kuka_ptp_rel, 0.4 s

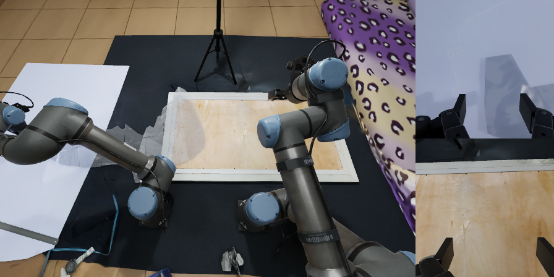R joints -73 -54 -112 -78 82 14, 369 -303 424, 47 0 -88, 0 -100 0, 88. L joints -17 -136 -63 -70 90 68, 351 940 69, 0 0 -100, 7 -100 0, 60. Camera -137 -40 1051, 46 3 -89, 4 -100 -1

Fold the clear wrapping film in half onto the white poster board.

L: PTP_REL {A1 0.00, A2 1.08, A3 1.68, A4 -2.76, A5 0.00, A6 0.00}
L: GRIP(59.9)
